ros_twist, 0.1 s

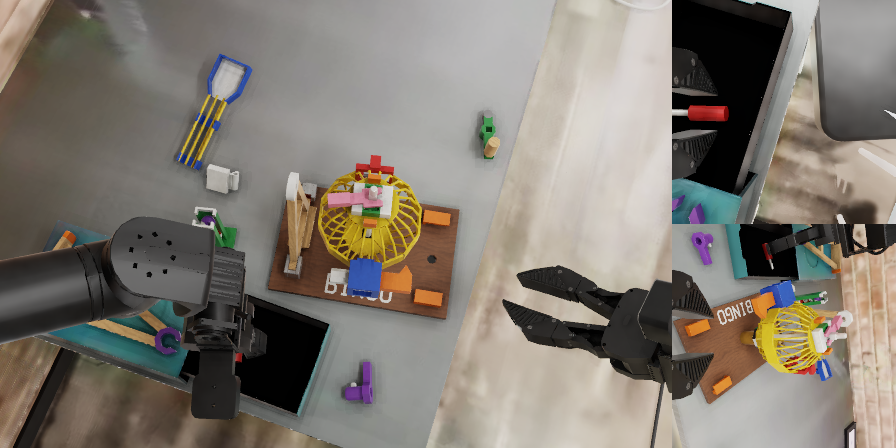R 354 -184 181, 44 69 -57, 84 -54 0, 34. L 320 180 41, 0 0 -100, 6 100 0, 34. Camera 154 42 1013, 33 0 -94, -1 -100 0

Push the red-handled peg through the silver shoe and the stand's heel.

right_twist: {linear: {x: 0.000, y: 0.000, z: 0.000}, angular: {x: 0.00, y: 0.00, z: 0.00}}
right_gripper: {position: 0.034}
left_twist: {linear: {x: -0.001, y: 0.002, z: -0.013}, angular: {x: -0.03, y: 0.07, z: -0.09}}
left_gripper: {position: 0.035}
